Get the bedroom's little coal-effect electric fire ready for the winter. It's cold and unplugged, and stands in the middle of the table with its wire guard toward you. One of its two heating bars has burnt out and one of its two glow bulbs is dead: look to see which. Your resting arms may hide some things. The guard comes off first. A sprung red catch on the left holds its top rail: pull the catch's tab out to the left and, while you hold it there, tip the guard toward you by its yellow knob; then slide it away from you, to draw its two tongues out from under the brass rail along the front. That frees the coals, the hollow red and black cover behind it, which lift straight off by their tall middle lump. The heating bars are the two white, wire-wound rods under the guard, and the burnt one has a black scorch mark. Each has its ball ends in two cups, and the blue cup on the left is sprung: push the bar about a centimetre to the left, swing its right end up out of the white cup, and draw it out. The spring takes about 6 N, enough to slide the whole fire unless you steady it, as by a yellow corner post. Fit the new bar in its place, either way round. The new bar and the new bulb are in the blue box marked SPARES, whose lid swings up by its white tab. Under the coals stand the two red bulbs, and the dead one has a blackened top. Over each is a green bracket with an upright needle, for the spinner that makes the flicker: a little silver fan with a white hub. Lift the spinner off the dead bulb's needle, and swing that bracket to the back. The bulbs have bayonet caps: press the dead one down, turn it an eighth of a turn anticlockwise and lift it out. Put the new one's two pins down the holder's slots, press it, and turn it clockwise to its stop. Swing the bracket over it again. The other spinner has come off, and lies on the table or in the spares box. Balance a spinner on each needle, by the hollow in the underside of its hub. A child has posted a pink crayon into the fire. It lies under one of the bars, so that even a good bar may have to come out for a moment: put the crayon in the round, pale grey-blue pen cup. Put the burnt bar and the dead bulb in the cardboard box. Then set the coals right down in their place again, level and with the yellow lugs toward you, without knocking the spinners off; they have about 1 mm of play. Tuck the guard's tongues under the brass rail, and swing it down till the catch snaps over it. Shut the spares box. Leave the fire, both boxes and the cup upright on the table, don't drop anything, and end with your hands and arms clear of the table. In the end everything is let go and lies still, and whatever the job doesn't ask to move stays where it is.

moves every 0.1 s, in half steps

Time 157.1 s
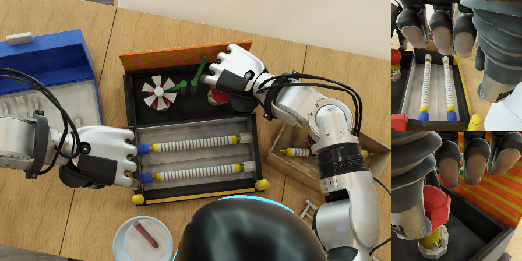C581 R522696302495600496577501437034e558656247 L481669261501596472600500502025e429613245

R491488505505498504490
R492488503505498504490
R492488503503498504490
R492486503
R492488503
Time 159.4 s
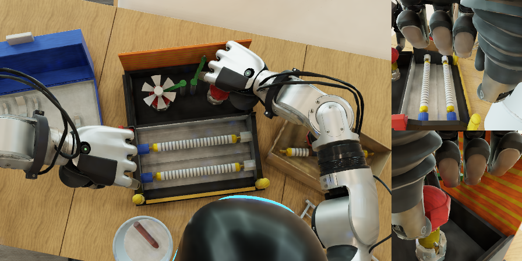C581 R521695303493600498578504438034e558655248 L481669261501596472600500502025e429613245

R492488503
R491488505
R490488502
R492488503
R492486503
R492488503
R492488503
R492488503
R492488503
R492488503
R492488503
R492488503
R492488503
R495490502
R495490502
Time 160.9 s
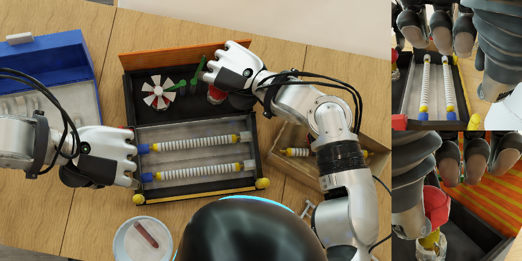C581 R520695303493600499579505438034e558655248 L481669261501596472600500502025e429613245

R495490502
R495490502
R495490502
R495490502
R495492502
R496492503
R496492503
R496492503
R496492503
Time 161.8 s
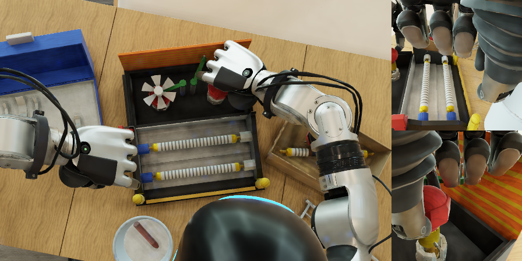C581 R520694303493600499579505439034e558655248 L481669261501596472600500502025e429613245

R496492503
R497494501
R497496501
R497496501
R497496501
R497496501
R499500502497500501490
R499502502
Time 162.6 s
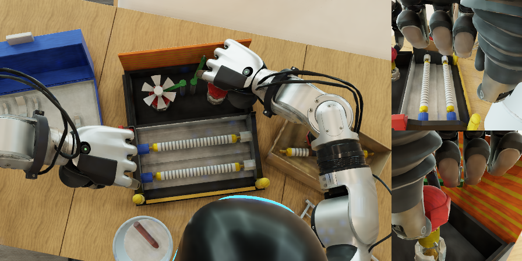C581 R520694303492600499579506439034e557654248 L481669261501596472600500502024e429613245

R501506503496498500490
R501510503
R502516501
R504520497
R505524498496500494490
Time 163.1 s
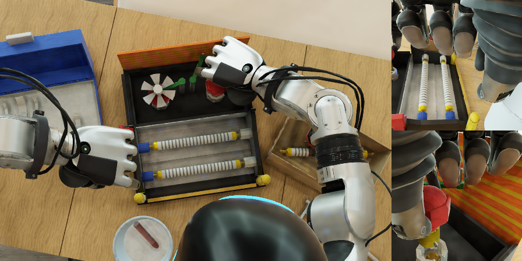C581 R519694304489599499579508440034e556653250 L481669261501596472600500502024e429613245

R506526496496500494490
R507530495495500493490
R506532492495500493490
R509530491495500493490
R510526489495500493490
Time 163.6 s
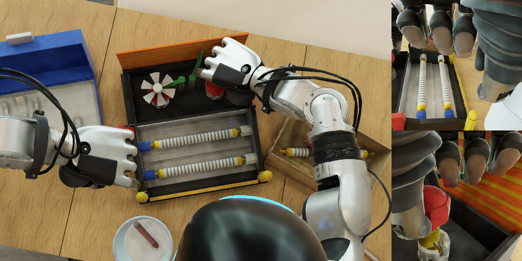C581 R519696305491600499580507440034e554653251 L481669261501596472600500502024e429613245

R504516491
R503516493495500496490
R503516493495500496490
R506516492495500496490
R506516492496500494490
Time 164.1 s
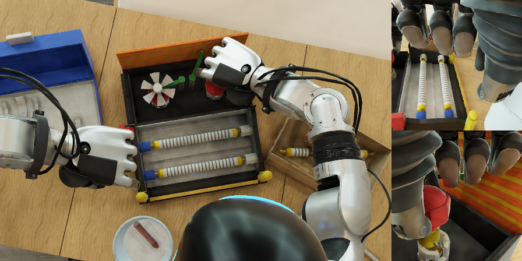C581 R519696305490600499579507440034e554653251 L481669261501596472600500502024e429613245

R506516492496500494490
R504516491495500496490
R504516491495500496490
R504516491495500496490
R504514491495500496490
R504516491495500496490
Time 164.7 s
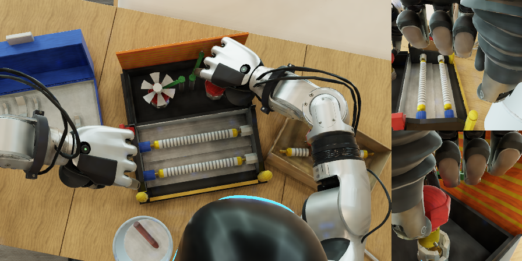C581 R519696305491600499580507440034e554653251 L481669261501596472600500502024e429613245

R503508493
R502498496
R501492498
R500486500
R498488504
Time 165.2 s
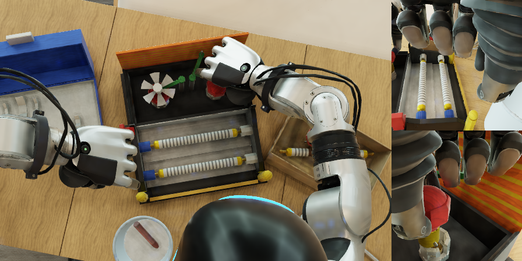C581 R520695304493600497580504440034e554652251 L481669261501596472600500502024e429613245

R500492504502496501490
R503500504
R505506503
R503504504
R504504502
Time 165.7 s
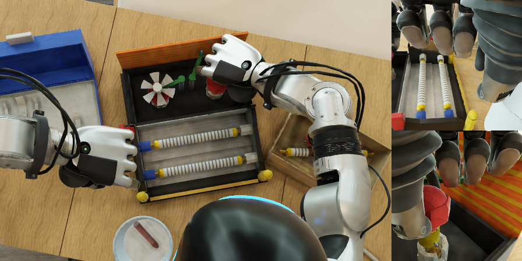C581 R520694305492600498581505441034e553651252 L481669261501596472600500502024e429613245

R504504502
R504504502
R504504502
R504504502
R504504500
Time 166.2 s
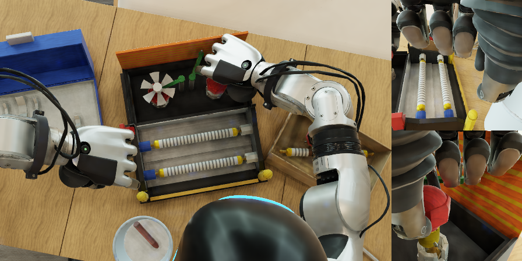C581 R520694305492600498581505441034e553650252 L481669261501596472600500502024e429613245

R504504500
hold
hold
hold
R500504500499498497490
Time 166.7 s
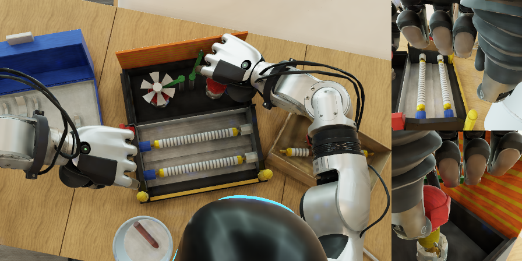C581 R520694305492600498581505441034e553650252 L481669261501596472600500502024e429613245

R501506503
R503506504497496496490
R503508504
R504512500
R505516498
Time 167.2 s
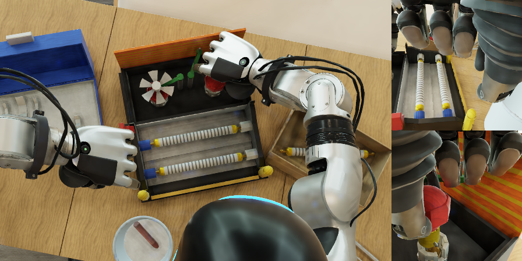C581 R519695306492600498582505443034e548647255 L481669261501596472600500502024e429613245

R508518497
R508522497
R511526496496500494490
R512528494497498492490
R512524494495498491490
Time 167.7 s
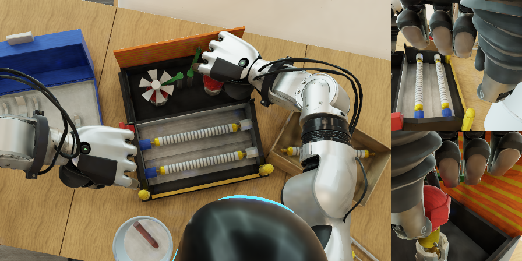C581 R518696307490600500582508443034e546646256 L481669261501596472600500502024e429613245

R512522493493498492490
R512520493493500492490
R510520494495500493490
R512520494495500493490
R510520494495498493490
R511520492493498492490
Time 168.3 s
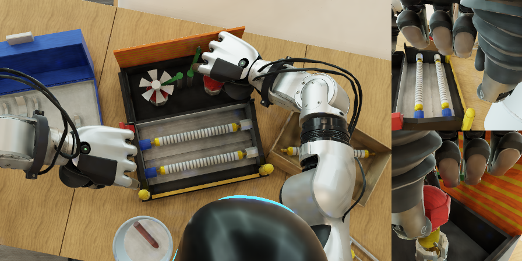C581 R518696307491600501582508443034e545646256 L481669261501596472600500502024e429613245

R512520493493500492490
R511518492492500494490
R511518492492500494490
R511520492493500492490
R512520493493500492490
R512520493493500492490
R511514492499500493490
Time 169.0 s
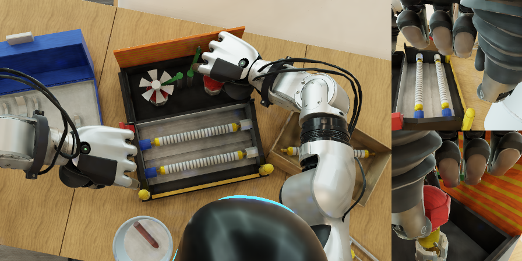C581 R518696307491600501582508443034e546647255 L481669261501596472600500502024e429613245

R511510492503500495490
R506506492507500495490
R500496491510498498490
R498490495511498496490
R496488498509498500490
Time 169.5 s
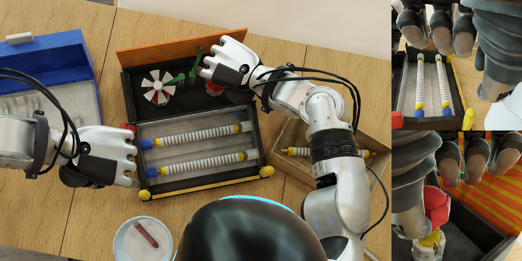C581 R519697306494600507582509444034e554652251 L481669261501596472600500502024e429613245

R495490497507498503490
R496492500
R497494501
hold
R497496501
R497496501
R497496501
R497496501
R499496502
hold
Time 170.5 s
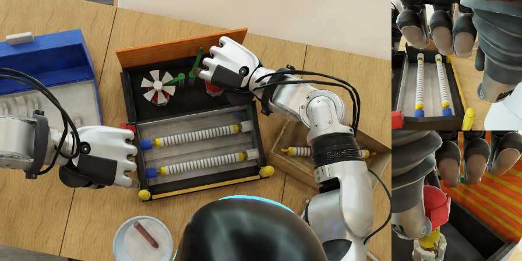C581 R519696306493599509582511444034e555653250 L481669261501596472600500502024e429613245

hold
hold
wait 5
R500498500
R503498499
R503498499499502502490
